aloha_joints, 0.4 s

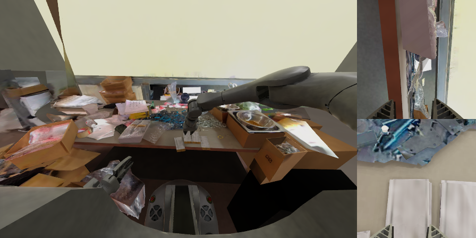R joints 12 -23 -119 -82 148 -17 -49, 408 -54 48, 46 2 -89, 4 -100 0, 35. L joints 114 -1 -43 -95 -77 59 -37, 160 323 30, 94 -33 0, 0 0 100, 38. Base. Camera -236 23 564, 86 0 -51, 0 -100 0
[1.991, -0.017, -0.743, -1.654, -1.352, 1.033, -0.640, 0.32, 0.212, -0.407, -2.081, -1.438, 2.587, -0.293, -0.851, 0.29, 0.000, 0.000, 0.000]

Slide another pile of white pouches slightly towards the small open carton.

[1.991, -0.017, -0.743, -1.654, -1.352, 1.033, -0.640, 0.33, 0.190, -0.403, -2.100, -1.459, 2.495, -0.175, -0.837, 0.30, 0.000, 0.000, 0.000]
